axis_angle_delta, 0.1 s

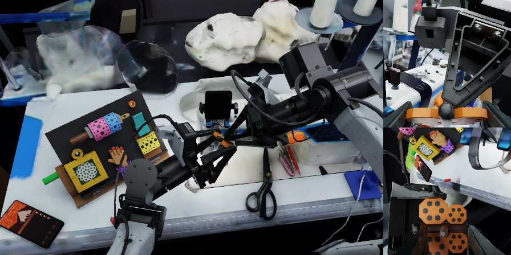R 244 -25 291, 12 74 -66, 4 -67 -75, 35. L 241 4 284, 39 -91 16, -90 -34 26, 58. Camera -95 109 820, 58 -7 -81, -13 -99 0

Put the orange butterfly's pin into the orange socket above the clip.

right position: 0.0 -0.5 0.5; rotation: 0.99 0.02 -0.14 0.2; gripper: 3.6
left position: -0.4 0.0 -0.1; rotation: 0.46 -0.57 -0.68 1.8; gripper: 4.5
